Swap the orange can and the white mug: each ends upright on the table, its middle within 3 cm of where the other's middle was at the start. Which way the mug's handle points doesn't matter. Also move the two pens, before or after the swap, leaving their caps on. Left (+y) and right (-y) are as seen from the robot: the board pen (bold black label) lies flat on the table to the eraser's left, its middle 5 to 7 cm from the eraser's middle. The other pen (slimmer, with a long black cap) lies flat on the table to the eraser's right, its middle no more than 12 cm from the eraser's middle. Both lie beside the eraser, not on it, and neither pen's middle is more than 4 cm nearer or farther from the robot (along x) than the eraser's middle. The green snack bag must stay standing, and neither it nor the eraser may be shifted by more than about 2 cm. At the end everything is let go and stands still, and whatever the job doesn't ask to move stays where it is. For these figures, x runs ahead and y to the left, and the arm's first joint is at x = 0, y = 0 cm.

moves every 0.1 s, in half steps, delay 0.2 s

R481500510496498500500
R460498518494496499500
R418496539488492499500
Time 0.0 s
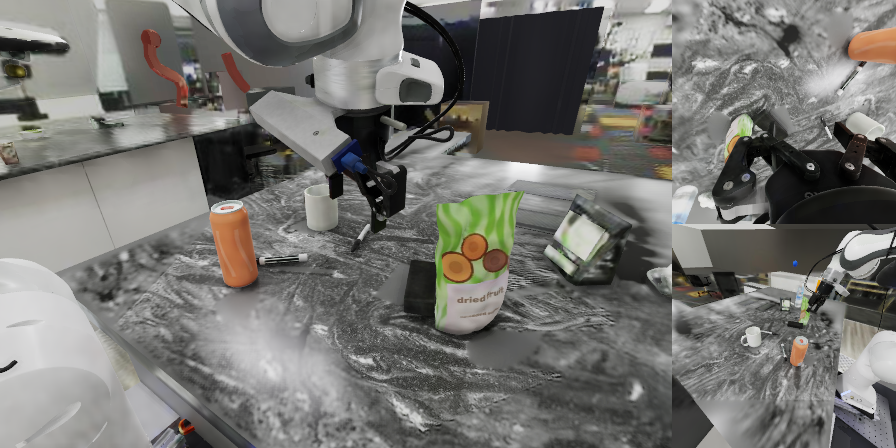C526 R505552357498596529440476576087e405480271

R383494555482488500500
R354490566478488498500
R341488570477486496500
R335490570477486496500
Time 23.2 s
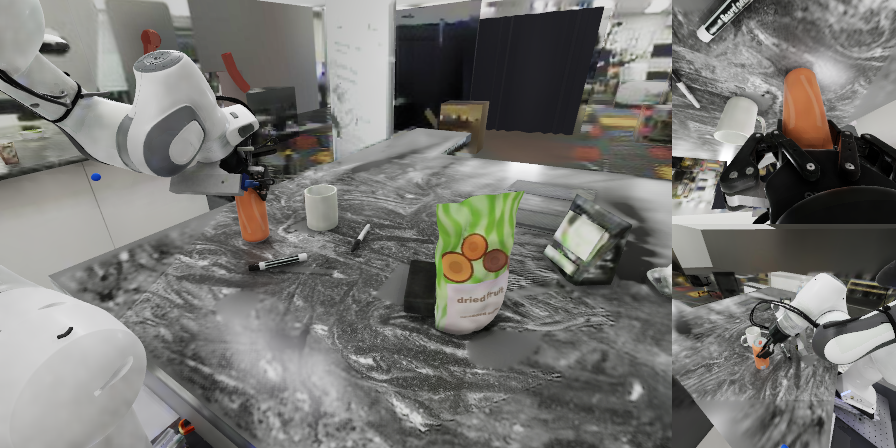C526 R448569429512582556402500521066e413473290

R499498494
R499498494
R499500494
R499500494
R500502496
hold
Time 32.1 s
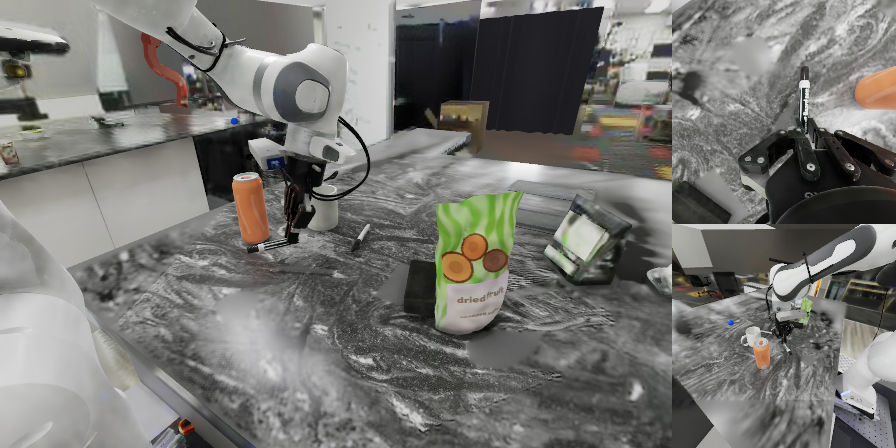C526 R473581398472595490464500593015e429472312

R496496500
R496498502
R496500502
R496500502
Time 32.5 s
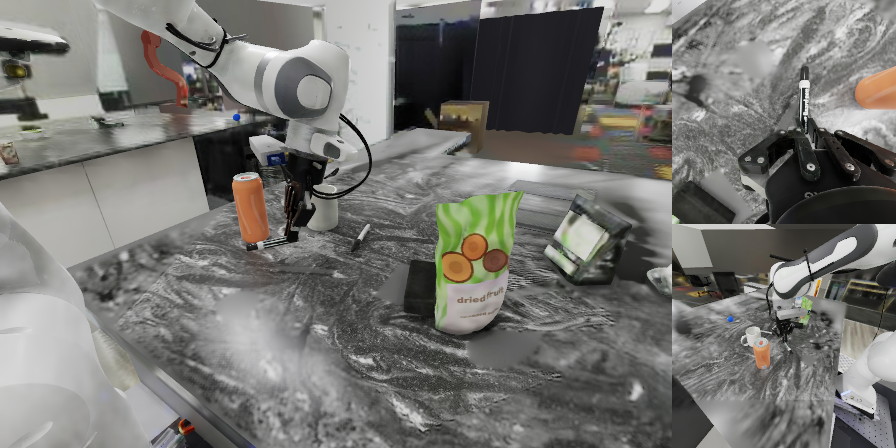C526 R473581398471595489465500594015e429472312

R496500502
R496500502
hold
hold
hold
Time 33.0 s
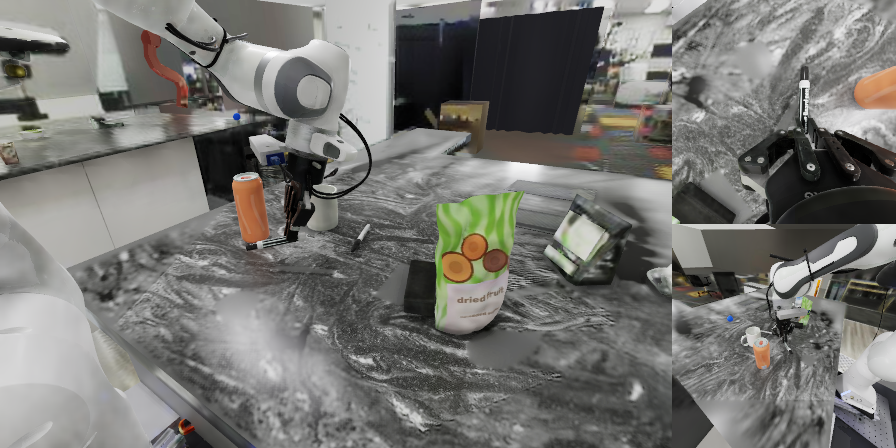C526 R473580398471595490466500594015e429472312

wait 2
R521502492500484500490
R543504485500470500490
R587506468500440500490
R628510456498418500490
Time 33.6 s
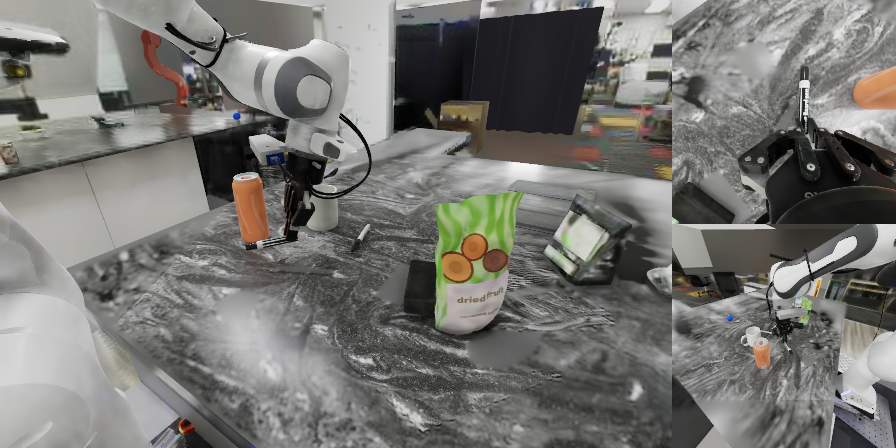C526 R473580398471595489463499593015e430472312

R661516448498398500490
R677520447496388502490
R674526449496388504490
R664530454494390505490
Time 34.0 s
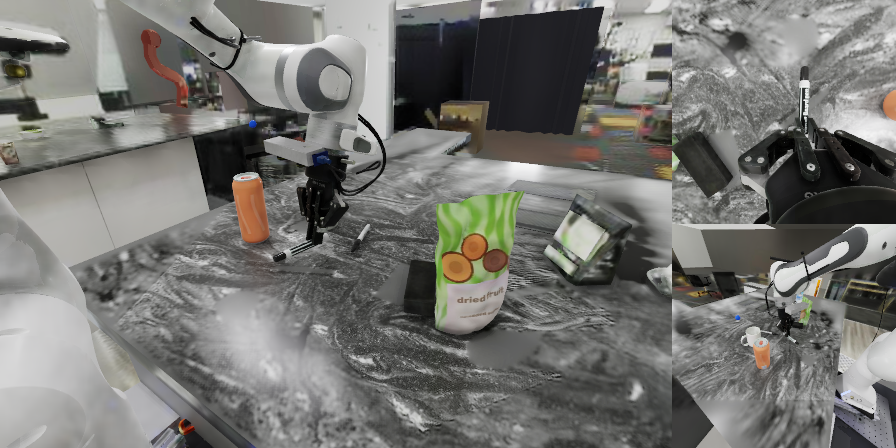C526 R492580390481596479427500568015e435473314

R639534463496410504490
R618536473496428502490
R591542488500452500490
R572546496500468498490
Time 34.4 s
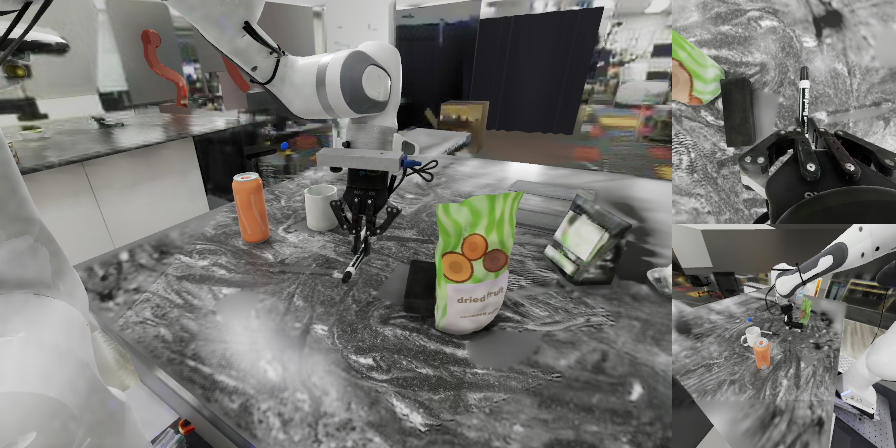C526 R512583381490595470405499530015e443475318

R551546503502480498490
R539544506502486498490
R531540509502488498490
R527536507502488498490
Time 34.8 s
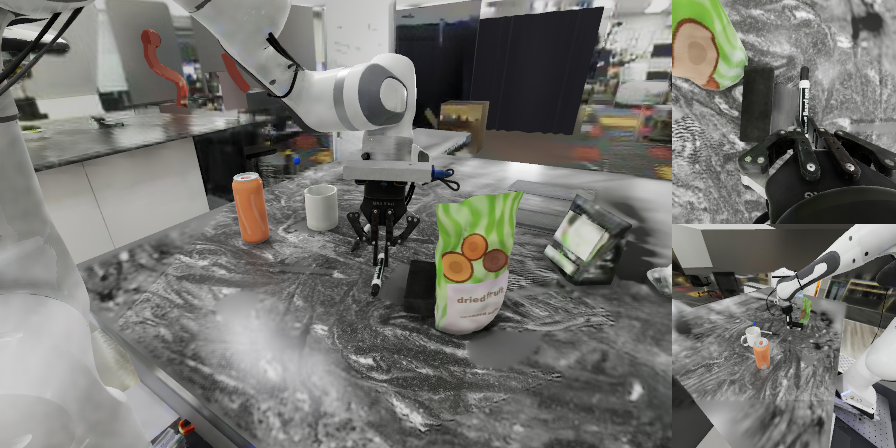C526 R517588380492595469402499522015e447476319

R527530505502490496490
R525528505502490496490
R525524503502490496490
R525520503502490496490
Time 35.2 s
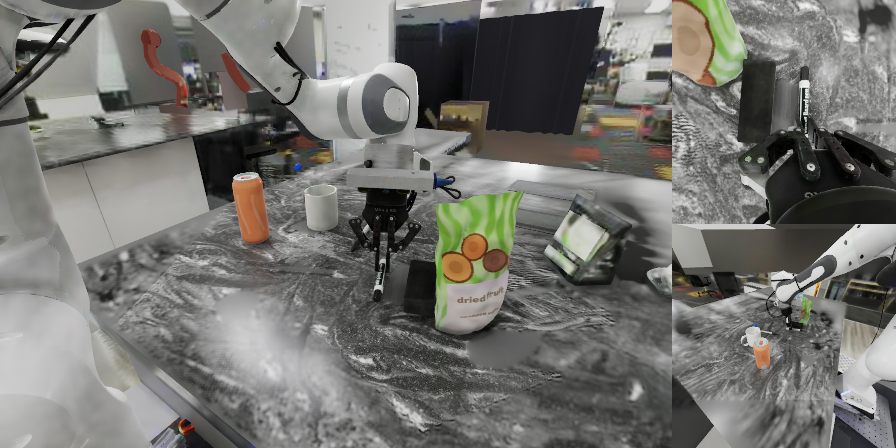C526 R518591381492595469402498521015e448477320

R522518502502490496490
R522518502502490496490
R522518502502490496490
R522518502502490496490
R518516500500492498490
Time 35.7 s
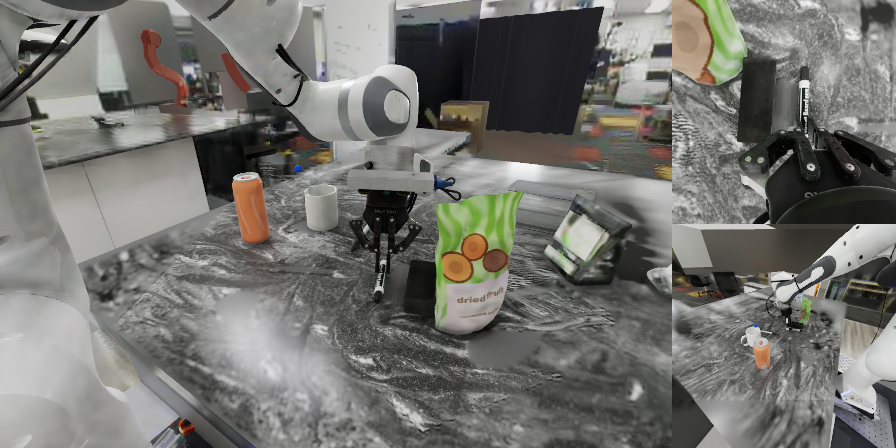C526 R518591381492595469402499520015e449477321

R510512501
R504506502
R502504502
R500504502
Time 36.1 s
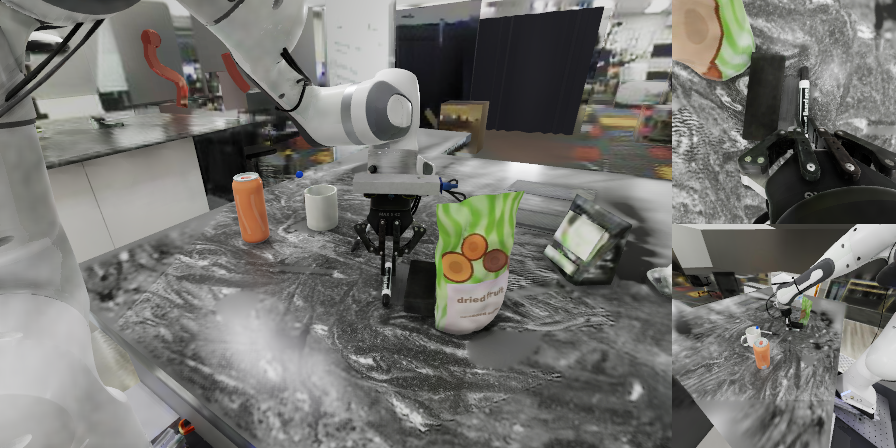C526 R521593381494595469401500517015e450477321

R500504502
R500504502
R500502502500500500514
R500500502500500500511
R500478502500500500511
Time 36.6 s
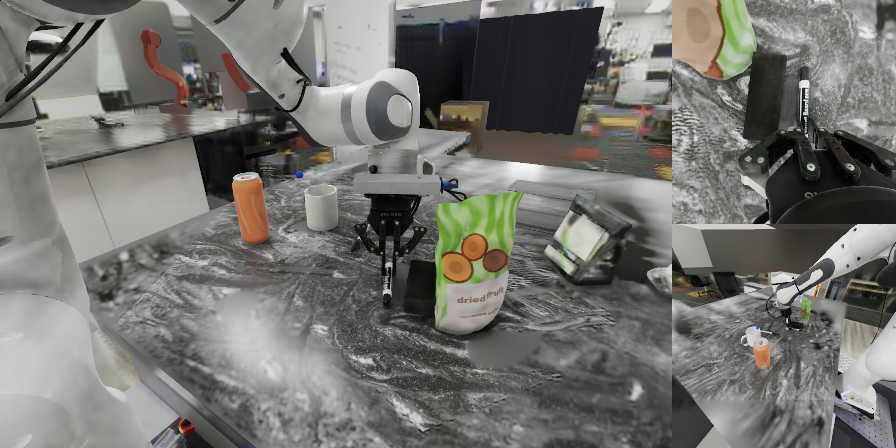C526 R521593381495595469401500517015e450477321

R498454502500500500505
R485418532504506500500
R468388558506510499500
R441376591512524499500
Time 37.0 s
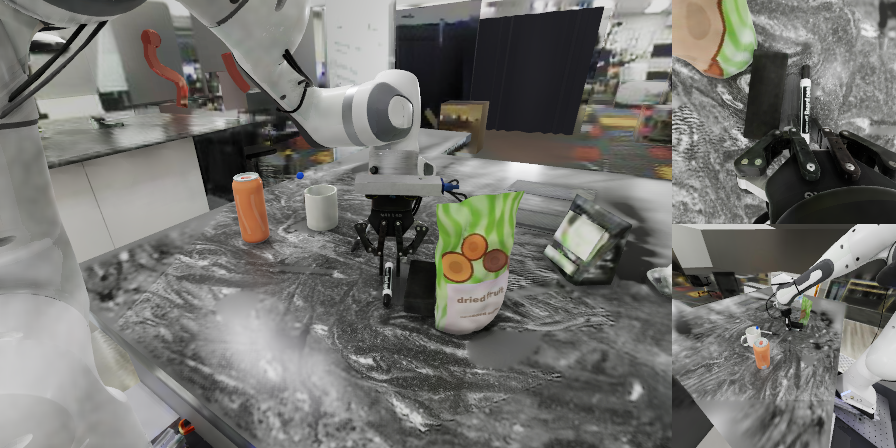C526 R522592382495595470401500516026e449477321

R420376617516538498500
R408388633520548496500
R404400637520552496500
R404410637520554496516
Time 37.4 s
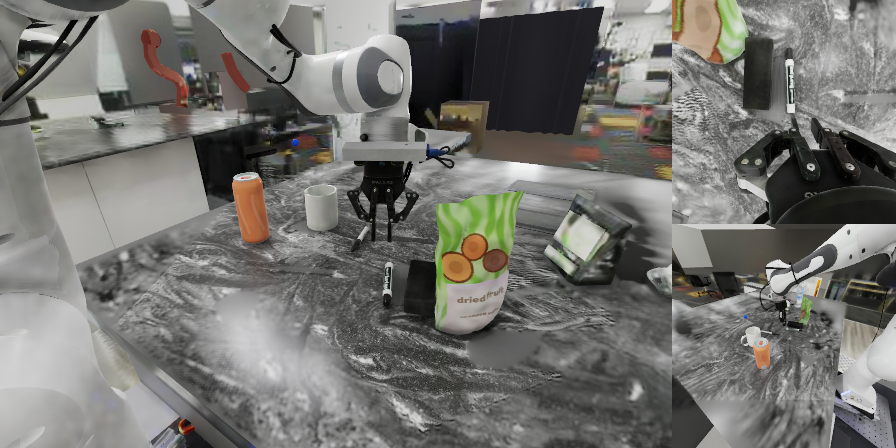C526 R516578398496598479404502527026e447477322

R406416637520554496516
R410424634519552494514
R414434636519550494505
R430460616517544494500
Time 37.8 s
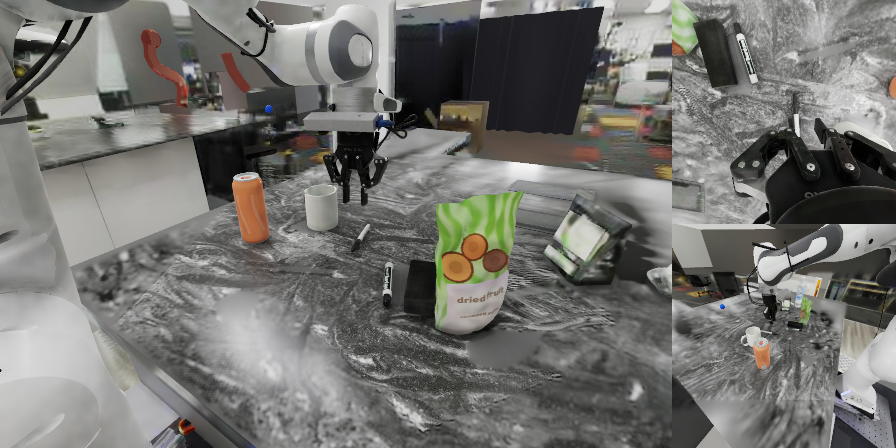C526 R504567419497600491413502549042e444477324

R444482595514536497500
R466494558510526499500
R483494530504518502500
R491490513502512502500
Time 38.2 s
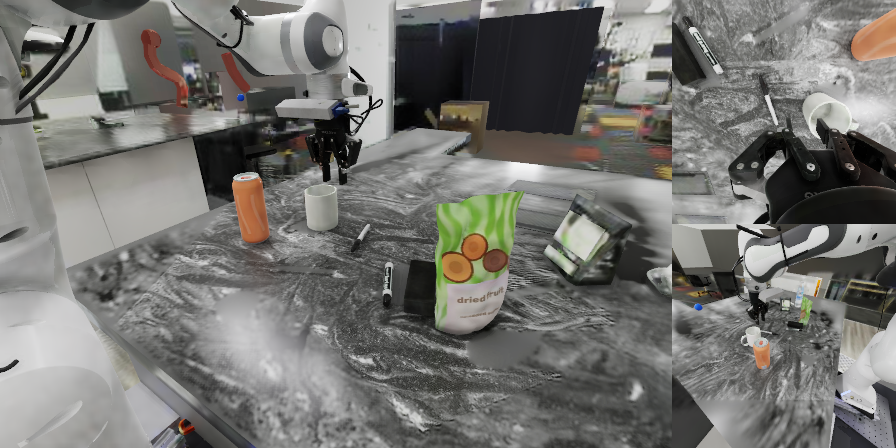C526 R495564434501600499422501562042e443477326

R493484507502508502500
R493480507502508502500
R492480505502508502500
R490482503500506502500
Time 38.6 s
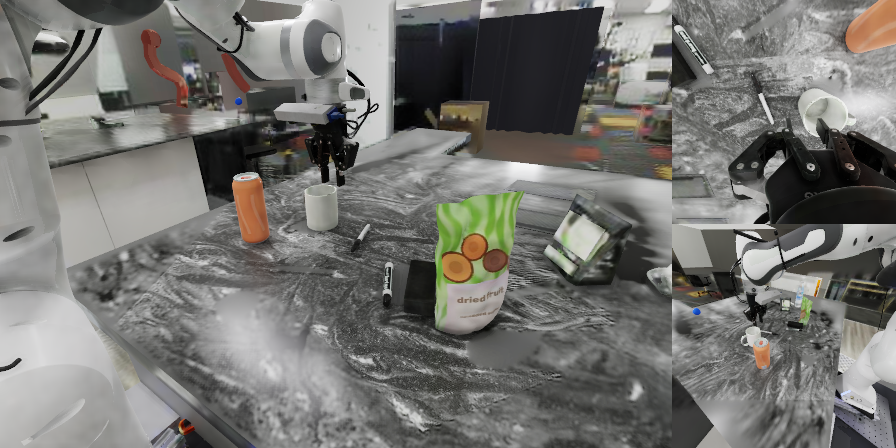C526 R495565435501600500424501564042e443478328

R490488499
R489492495
R493496491
R495498490
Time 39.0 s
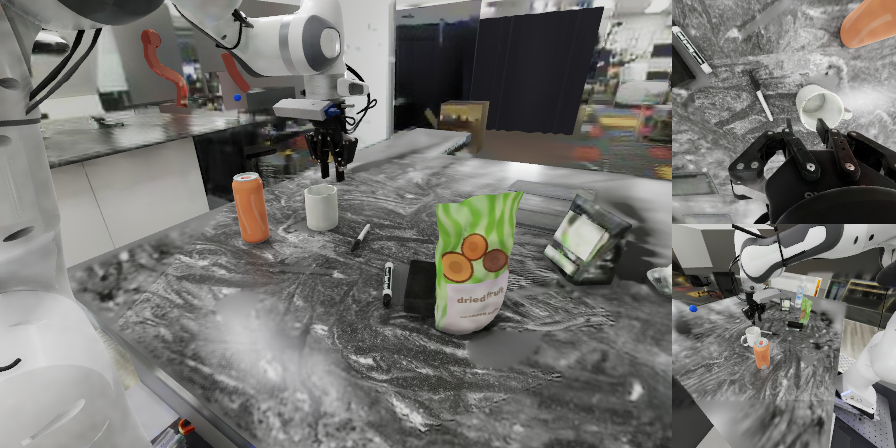C526 R495563437501600501425500566042e443478328

R497498492
R498500496
R498500498
hold
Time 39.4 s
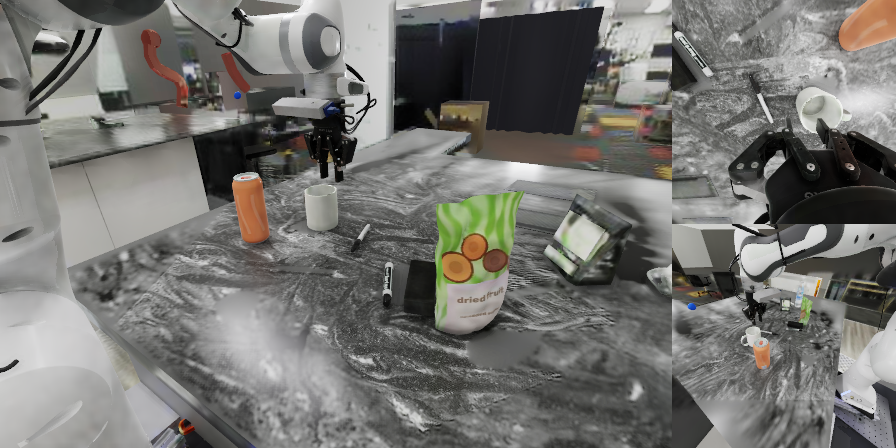C526 R495563436500600500426500567042e443478328

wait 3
R498520498
R498540498
R498568498
R498592502
R503590508
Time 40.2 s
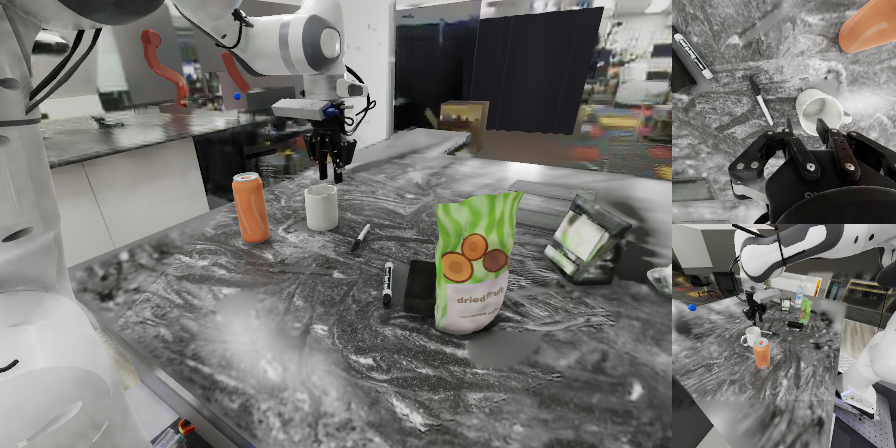C526 R494565435499600498426500567042e444478328

R505580508
R507552509
R509530509506500495500
R509516509505500493500
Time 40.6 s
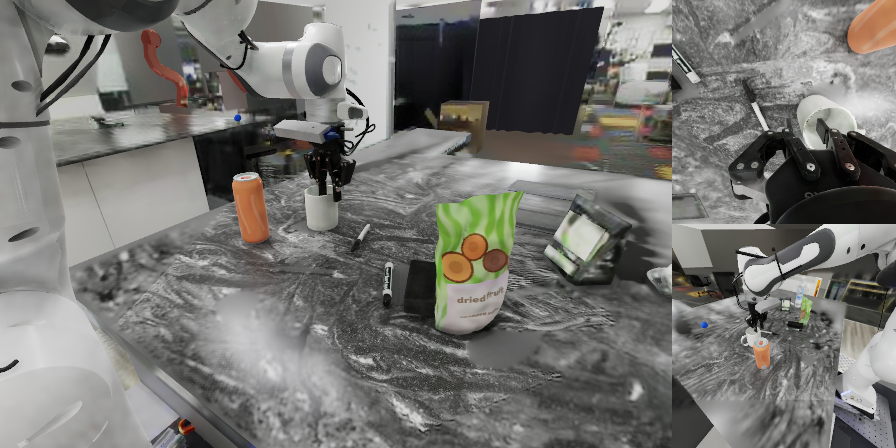C526 R493576434497600498425500567042e445479329

R509510507505500493500
R509510505504500496460
R509510505504500496460
R506510503502500496460
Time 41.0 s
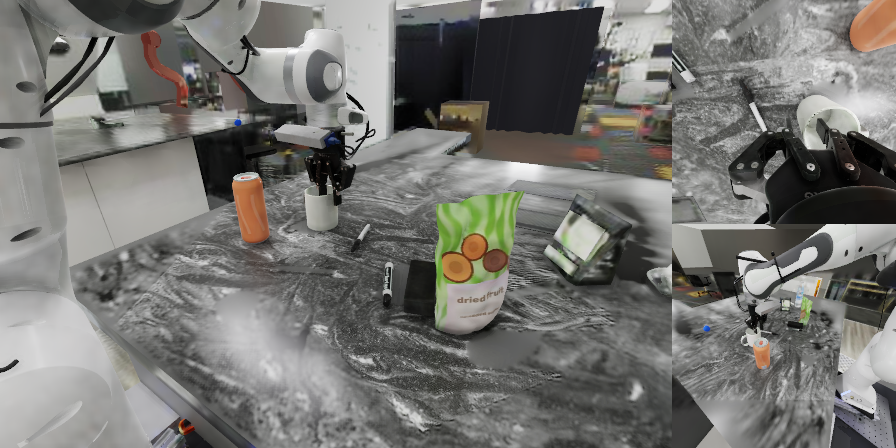C526 R493577435498600499425499567040e445479330

R506508501502500496469
R506506499500500496478
R504502498500500496487
R502480498500500498493
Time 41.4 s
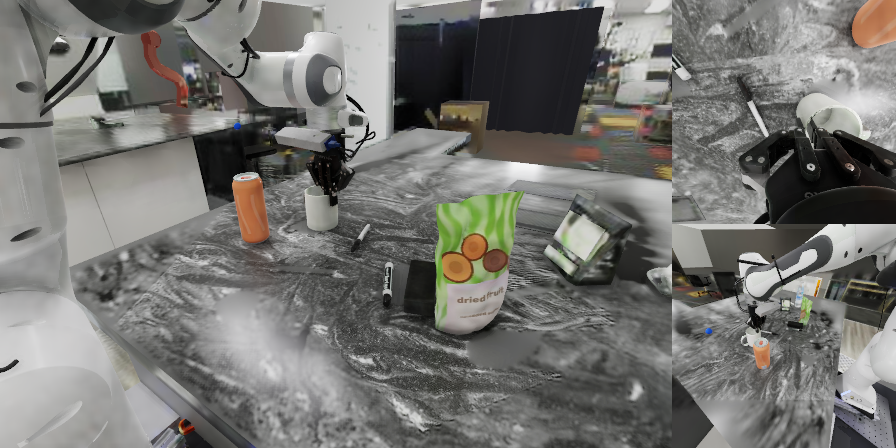C526 R494578436499600500425499566007e445479330

R502460498500500498493
R502436498500500498493
R502412498
R498418498
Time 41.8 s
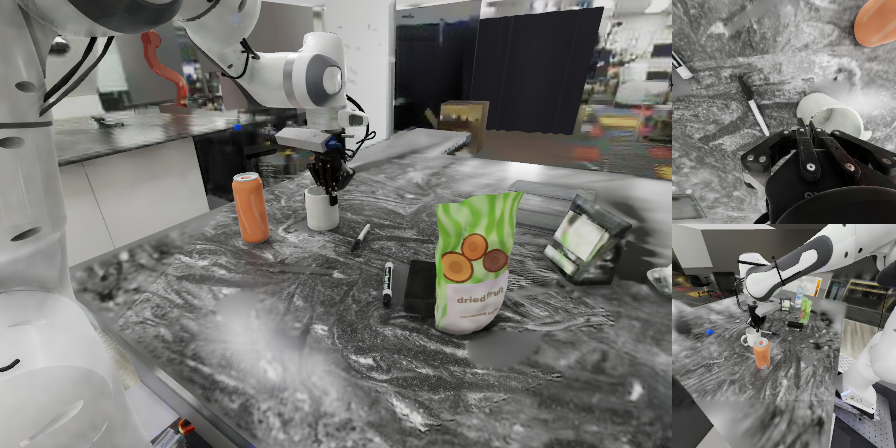C526 R494576436500600501425499566007e445479329

R496436496
R494458497
R492474497
R494478497
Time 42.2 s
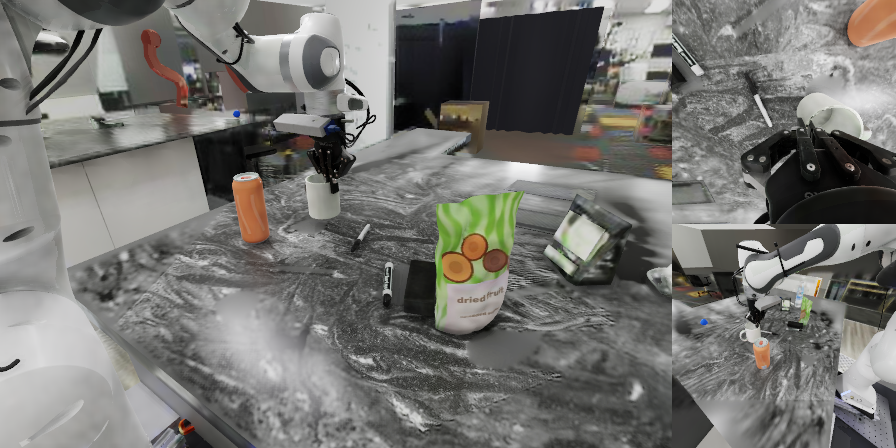C526 R495570436502600502425500567007e443478328

R494478499
R494480501
R496484502
R496492502
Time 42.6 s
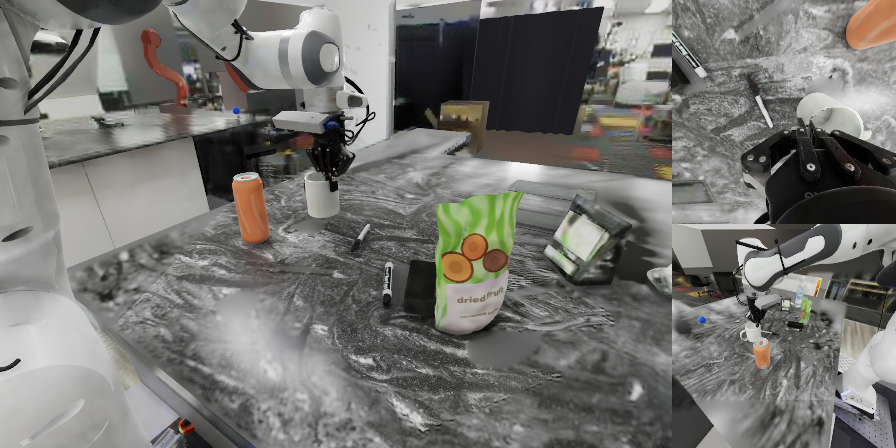C526 R494568435501600500425501566007e443478327

R496498502
hold
R498504502
R498504502
